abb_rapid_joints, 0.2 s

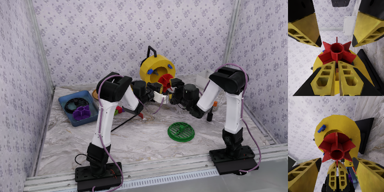R joints 36 99 26 71 20 93, 379 -100 168, 96 28 -3, -4 2 -100, 71. L joints -40 115 50 64 12 90, 395 -53 168, 63 -77 -3, -2 2 -100, 4. Camera -735 226 941, 80 -13 -58, -16 -99 0
T_ROB_R: MoveAbsJ [35.6,98.8,26.3,70.7,19.6,92.6], vmax, fine, tool0;
T_ROB_R: g_MoveTo 71.5;
T_ROB_L: MoveAbsJ [-40.2,115.2,50.2,63.6,12.4,89.5], vmax, fine, tool0;
T_ROB_L: g_MoveTo 3.9;

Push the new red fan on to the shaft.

T_ROB_R: g_MoveTo 72.2;
T_ROB_L: MoveAbsJ [-40.2,114.8,50.1,63.6,12.3,89.6], vmax, fine, tool0;
T_ROB_L: g_MoveTo 0.0;
